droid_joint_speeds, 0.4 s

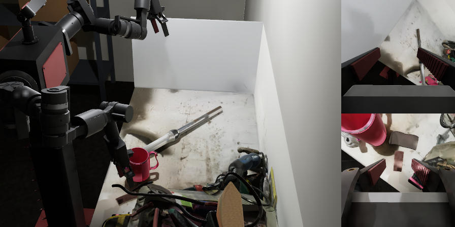R joints 3 21 -6 -118 89 63 33, 365 -319 104, 13 10 -99, 65 -76 1, 64. L joints -24 102 -135 -100 102 142 26, 417 439 379, 29 0 -96, 61 -77 19, 86. Camera 660 -1506 1269, -8 81 -57, 99 10 0

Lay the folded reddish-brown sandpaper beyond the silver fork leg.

[-0.10, 0.09, -0.05, 0.02, -0.16, -0.13, 0.14, 0.30, 0.00, 0.00, 0.00, 0.00, 0.00, 0.00, 0.00, 0.00]
